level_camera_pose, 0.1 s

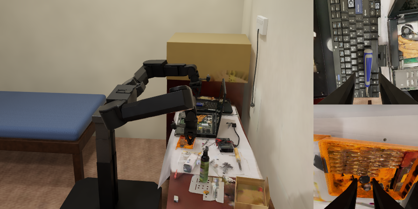R 180 791 1581, 0 100 0, 14 0 99, 24. L 278 677 2069, 28 96 -4, -27 4 -96, 37. Base. Camera 807, 0 34 94, 100 0 0
R545698645500600500514500599024 L570669767528596496473504404037 B500500500

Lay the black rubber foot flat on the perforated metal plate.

R545697645500600500514500599025 L570669767528596496473504404038
